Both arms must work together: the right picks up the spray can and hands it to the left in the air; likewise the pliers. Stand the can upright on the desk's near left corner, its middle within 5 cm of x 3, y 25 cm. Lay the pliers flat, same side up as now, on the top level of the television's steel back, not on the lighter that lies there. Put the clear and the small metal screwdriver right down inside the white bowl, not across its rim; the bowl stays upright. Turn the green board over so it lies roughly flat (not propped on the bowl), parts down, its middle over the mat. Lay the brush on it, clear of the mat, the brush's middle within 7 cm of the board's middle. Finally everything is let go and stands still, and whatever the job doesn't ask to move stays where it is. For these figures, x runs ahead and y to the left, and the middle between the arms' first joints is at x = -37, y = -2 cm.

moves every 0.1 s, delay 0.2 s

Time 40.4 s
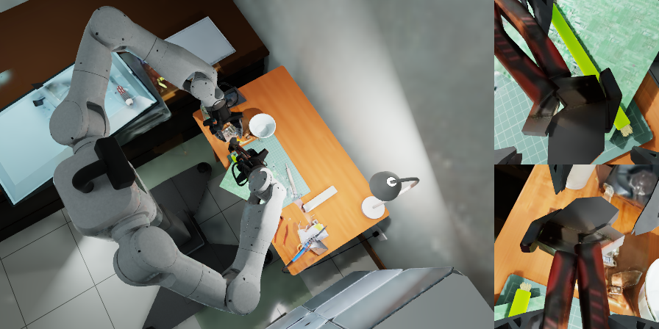C573 R496816358471569566568466565031e492769240 L486816373532584457405531491053e401715417

L502501499500501500460e505497498
L501499500500500500461
L500499501500500500473
L500499501500500500473
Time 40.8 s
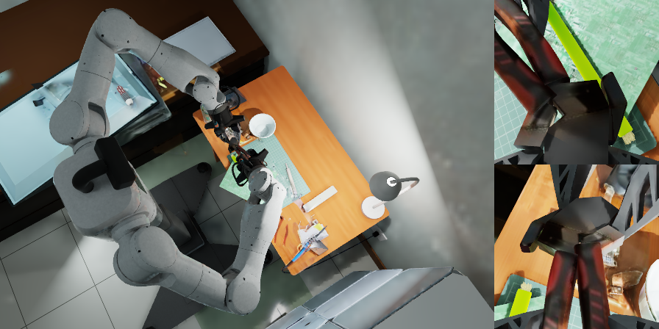C573 R496816358471569566568467565031e492769240 L487819372532584457405531491028e404716417

L500499500500500500473
R500500501500500500521
R500500501500500500521
R500501500500500500517
hold
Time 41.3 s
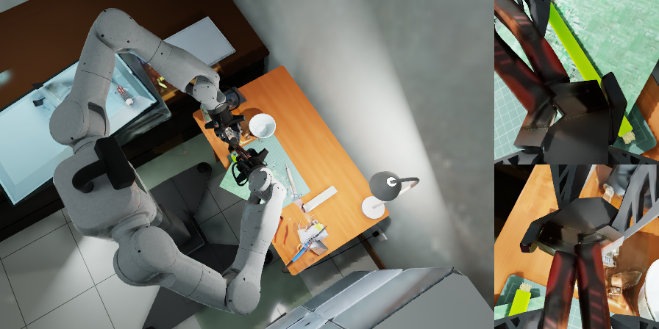C573 R496816358471569566568466565041e492769240 L487819372532584457405531491028e404716417

hold
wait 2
R505491490
R510481480499500500500
R525484473494497497470
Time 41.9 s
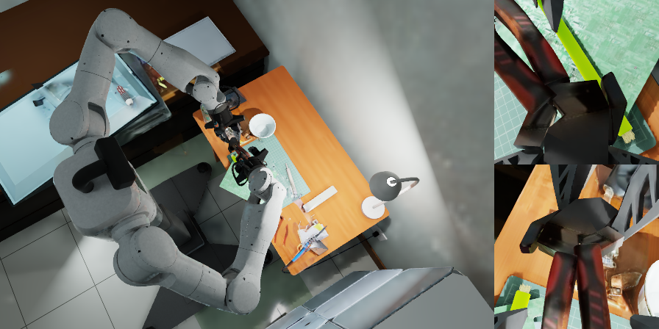C573 R496815357470569566568467565050e492768240 L487818372532584457405531491028e404716416

R537492471490495495470
R546504476487494493482 L496496505499496498490
R546514480485493492500 L492492510497491496490e478495504
R543518484485492493500 L484486519495483494490e454498508
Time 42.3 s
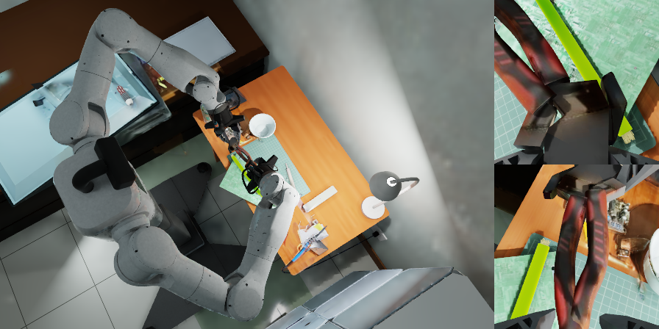C573 R507812346470577556563471572022e495763238 L487818372533584457406532490028e402716417

R544518484485492493500 L478481524493478493490
R544520484485493493500 L474478526491474491490
R543521484485493493500 L473476526491473490490
R533525486487494495500e509487530 L472477527491473490490
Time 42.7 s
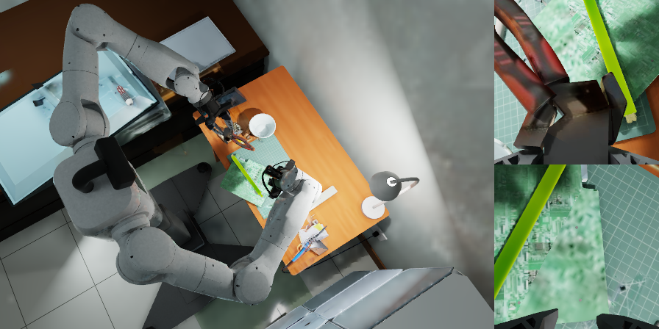C573 R525821338474590534551483584021e500759249 L480812381551577462415538463028e381719418

R525528488490495496500e507489526 L474478527491473490490
R517531488491496496500 L473483527490473489490
R511533490493497497500 L472486528490473489490
R505531493495497498500 L468493531491472490490
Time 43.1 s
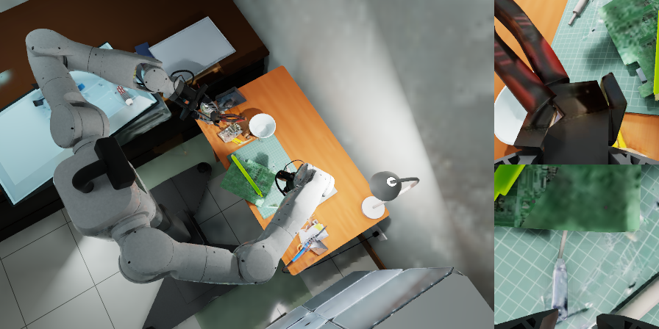C573 R537832332478596516542494590021e503756261 L468804393573564478442541430028e346737408

R503530493495498499500 L466498531491472490490
R501517497 L464502531491472490490
R499505499e502495503 L464503531491473491490
Re504492499 L464503531491473491490e488517436
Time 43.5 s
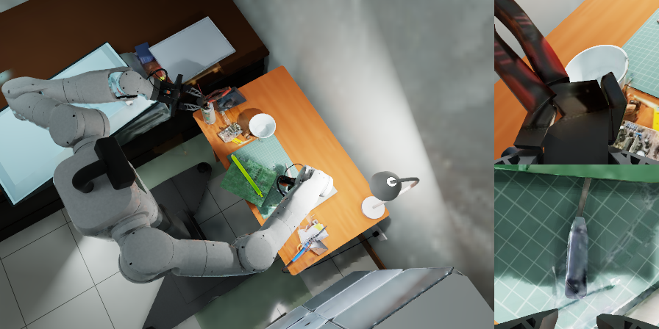C573 R540843328481598508539500592021e502758267 L456801406587550503482537409028e325755380

R502499498 L464502532491473491490e495518438
L465501532491472490490
L465501532492473490490
L461504528491473492490
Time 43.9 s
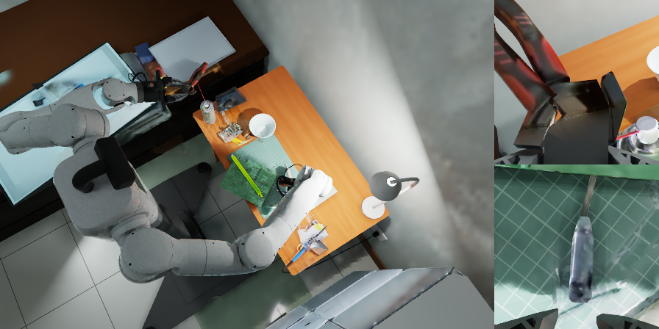C573 R540844328481598508539500592021e502757267 L441802420586541532524524406028e320762355

L457506526490472493490
Re503493500 L449509518490474495490e513505451
Re503492500 L443513512490475498490e514500451
R503499499 L439516504489478501490
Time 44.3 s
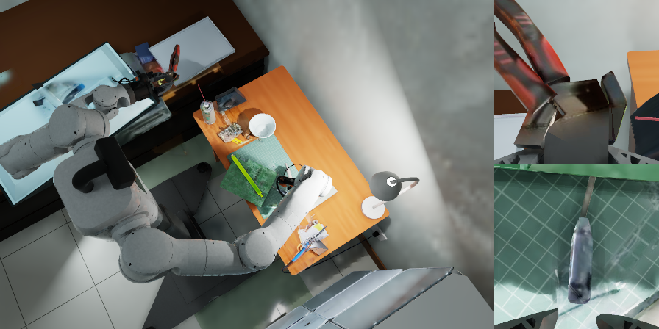C573 R540844329480598508539500592021e502756267 L424804431572538559561506421028e323765336

L440517498489482503490
L438519493489484505490
L439519490490486506490e511485467
L439520488490487507490e513489470
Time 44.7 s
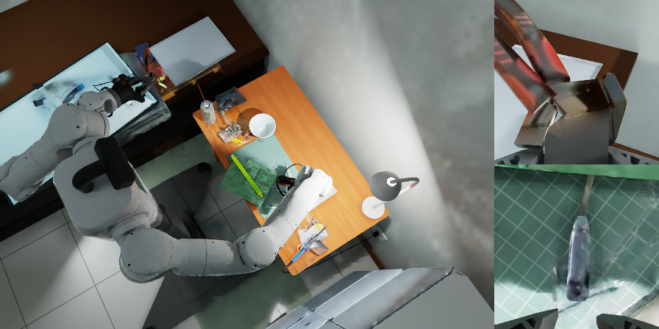C573 R540844328481598508539500592021e503755268 L400811432552549570582495443028e327762319

L439520488490487506490
Re502493499 L438521487489487506490
Re503493499 L437521486489488507490
R502499497 L440524488489488507490e509500490
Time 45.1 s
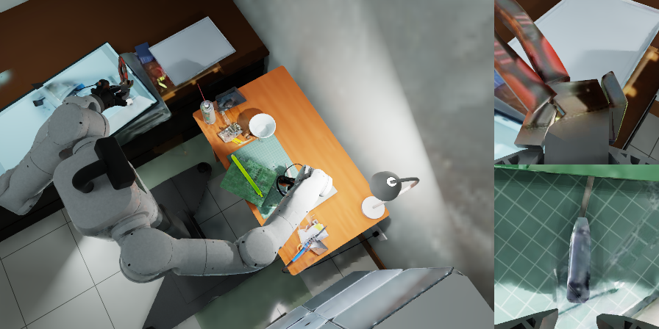C573 R540844328481598508539500592021e503755268 L379818428536561571591495458028e331757309

L442528488489487507490e509508494
L461539494492489505490
L476550497493491504490
L492543497494495501490
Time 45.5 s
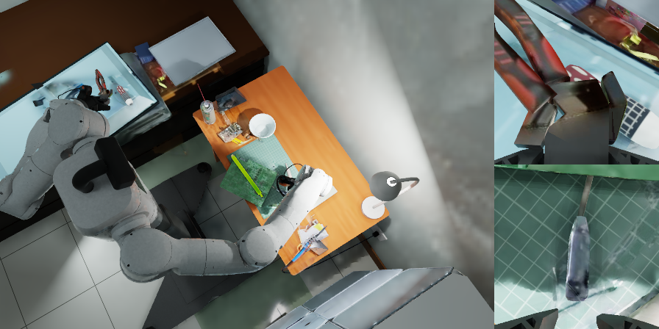C573 R540844328481598508539500592021e504753268 L353830422516575564597498478028e333757305

L497529498497498501490
L498518500
L500515500
L500513500
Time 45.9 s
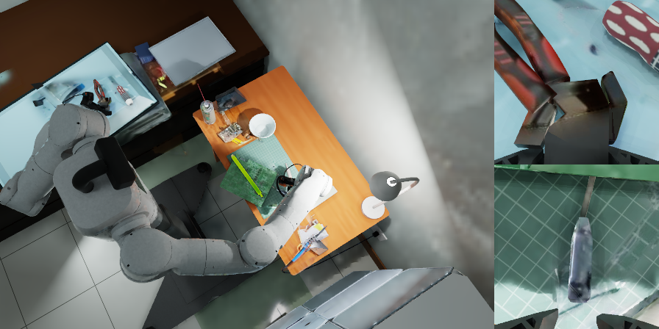C573 R540844328481598508539500592021e504753268 L349844421510580560599500484028e334763309

Re502494501 L500512499
Re502494501 L499507499
R502500499 L499503500
L499500501500500500519
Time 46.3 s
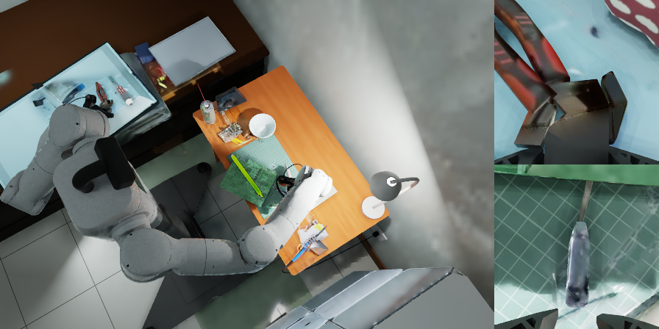C573 R540844329480598508539500592021e504752268 L349849421510580560599500484028e335765310

L500500500500500500519
L499500500500500500516
hold
hold
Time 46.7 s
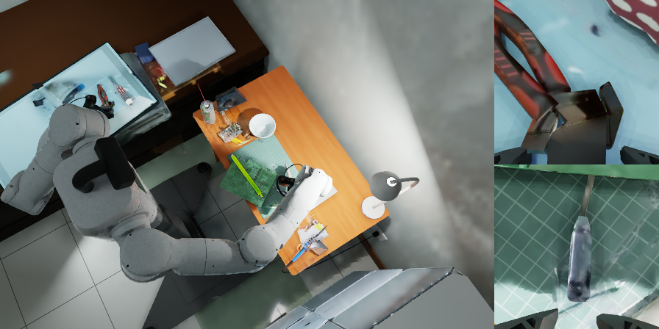C573 R540844328481598508539500592021e504752268 L349849421510580560599500485043e335765310

hold
hold
L499490497
L499479495
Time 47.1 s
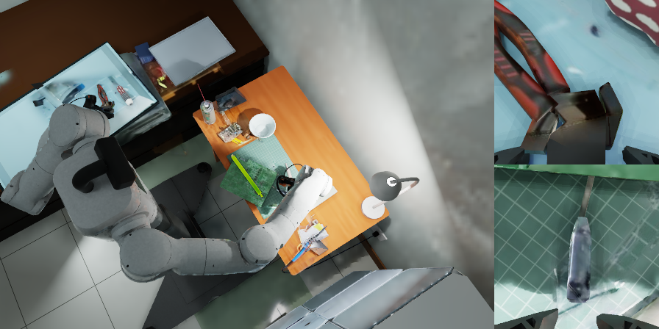C573 R540844328481598508539500592021e504752268 L349849421510580560599500485045e335765310

L499467493
L498461491
L498465492
L498471494
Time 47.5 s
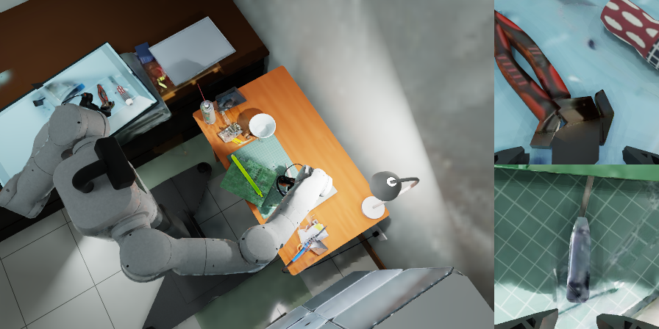C573 R540844328481598508539500592021e504752268 L349840419510580559599499485045e335761306

L499484497
L499494499
hold
hold
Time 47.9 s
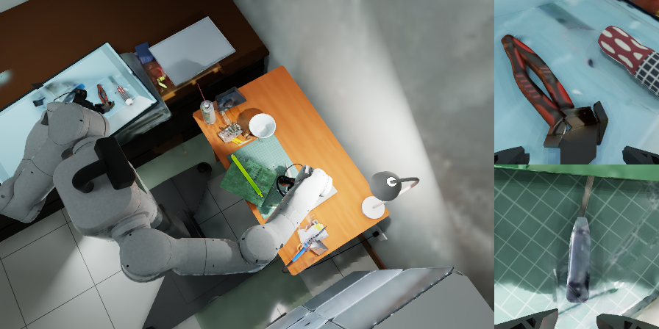C573 R540844328481598508539500592021e504752268 L348831417510580560599500485045e335755302

R493501503500502500500
R486503506500503500500
R482505506500503500500
R482507505500503500500
R488509502
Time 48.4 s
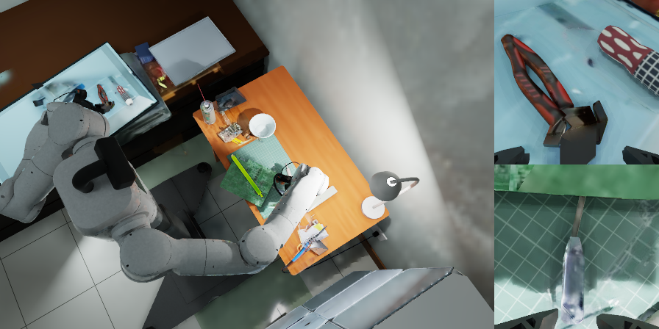C573 R538844330481598508541500591021e504752267 L348831417510580560599500485045e335755302

R494510500
R498510499
R498510499
R499506498
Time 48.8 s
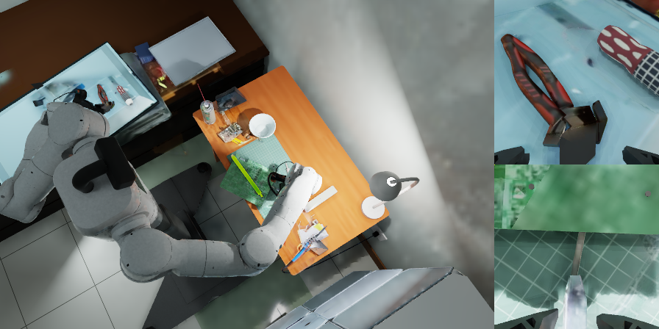C573 R533847332482598509544500590021e504753266 L348831417510580560599500485045e335755302

R499503498
R500501499500500500478
R500501499500500500478
R500501499500500500490
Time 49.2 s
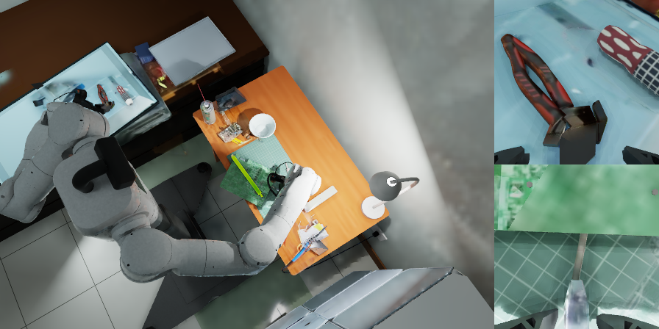C573 R533849332482598509544500590015e503754267 L348831417510580560599500485045e335755302

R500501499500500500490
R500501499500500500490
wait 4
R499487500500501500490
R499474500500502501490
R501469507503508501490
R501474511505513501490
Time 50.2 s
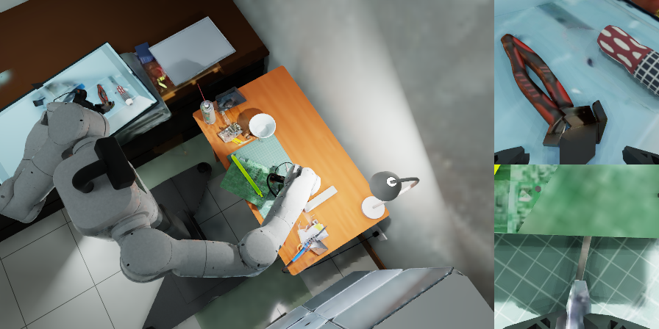C573 R532848331481598509544500590010e504754266 L348831417510580560599500485046e335755302

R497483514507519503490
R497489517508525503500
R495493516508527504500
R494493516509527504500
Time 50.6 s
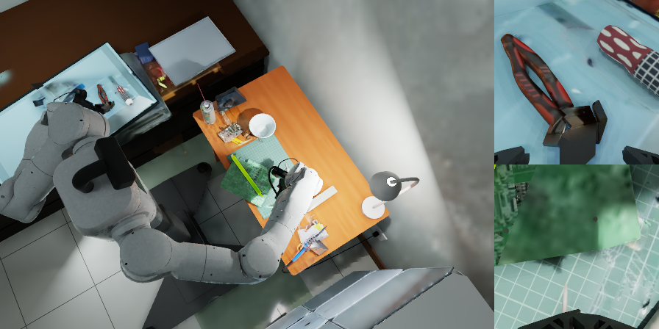C573 R532838335481597518560497580000e505751260 L348831417510580560599500485046e335755302

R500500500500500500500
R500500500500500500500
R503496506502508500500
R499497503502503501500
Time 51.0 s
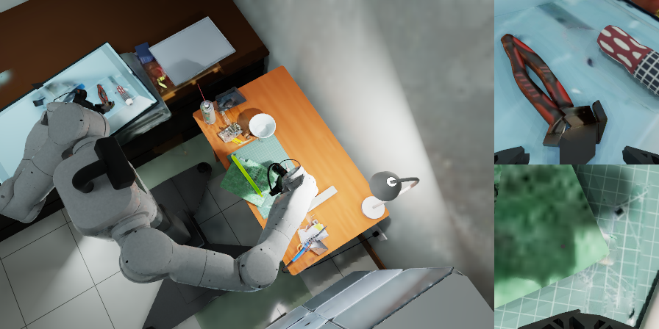C573 R531837339484594530578494562000e503753255 L348831417510580560599500485046e335755302

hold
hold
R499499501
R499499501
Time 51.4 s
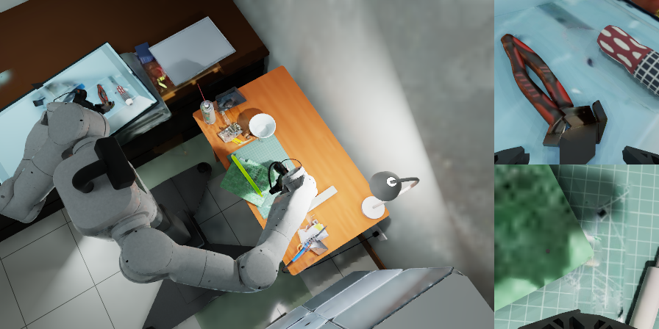C573 R532837340486594532582493557000e503753254 L348831417510580560599500485046e335755302

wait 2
R504501496498497499521
R508504491497493499521
R517508482495486498514
R524512475493481497500
R527512473493481496500
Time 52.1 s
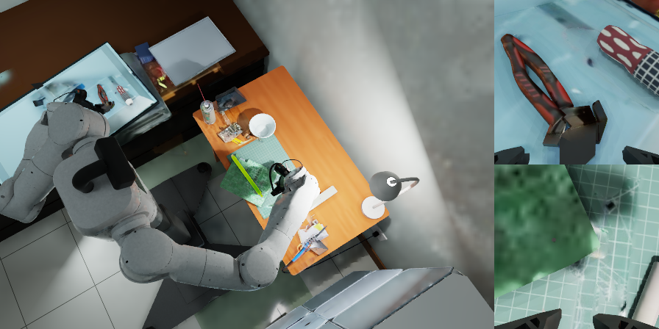C573 R532837339484594530579494561018e504753255 L348831417510580560599500485046e335755302

R526512473493481497500
R520509479494486498500
R514506486495491498500
R507502493498495499500
